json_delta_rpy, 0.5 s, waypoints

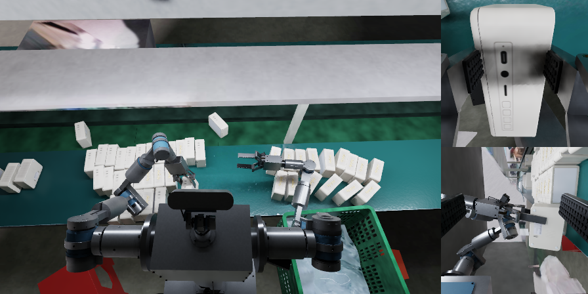R 448 -129 241, 7 100 -1, 0 -1 -100, 92. L 353 106 145, -14 -26 -95, 0 -96 27, 46. Camera -185 -38 1352, 54 -1 -84, 1 -100 2

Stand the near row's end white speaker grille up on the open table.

{"left": {"position": {"x": 54.9, "y": -55.4, "z": 47.7}, "rotation": {"roll": -32.6, "pitch": -0.8, "yaw": 1.8}, "grip": 0.00}}
